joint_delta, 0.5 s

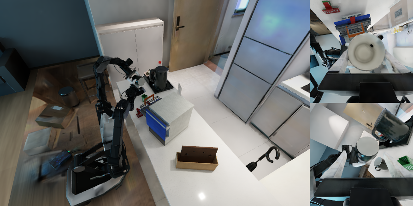R joints 60 131 -77 -65 -8 59, 336 176 278, 62 77 14, 43 -19 -88, 101. L joints 13 97 -74 36 -58 -107, 347 283 257, 46 -74 -48, 89 39 25, 91. Camera 87 -825 1055, 27 66 -70, 93 -38 0

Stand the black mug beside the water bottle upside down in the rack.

R513523483487486509500 L491497491484479475459
